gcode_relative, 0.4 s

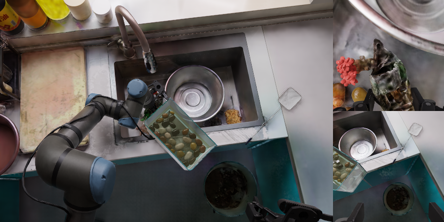R 377 -367 414, 48 0 -88, -1 -100 0, 88. L 716 62 -153, 6 -18 -98, -69 -72 9, 56. Camera 362 -83 1216, 24 5 -97, 21 -98 0

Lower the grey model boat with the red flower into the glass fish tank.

T2 G91 G1 X-49.1 Y58.4 Z125.3 A0.4 B0.2 C8.6 S15.2
